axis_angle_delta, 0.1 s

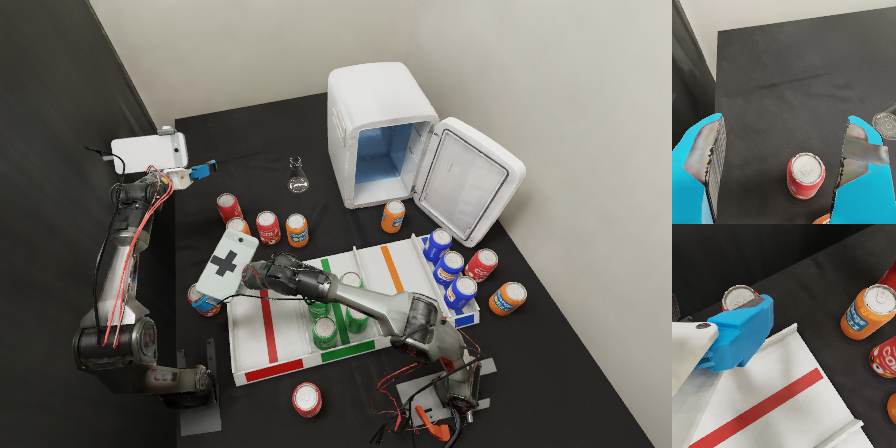R 209 291 180, 26 72 -64, 94 -33 1, 88. L 508 354 301, 82 8 -57, 9 -100 -1, 74. Camera -131 -11 971, 56 -2 -83, -1 -100 2

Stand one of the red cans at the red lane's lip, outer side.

right position: -0.5 -0.7 -3.2; rotation: -0.91 0.41 0.07 4.1; gripper: 8.9
left gripper: 7.4
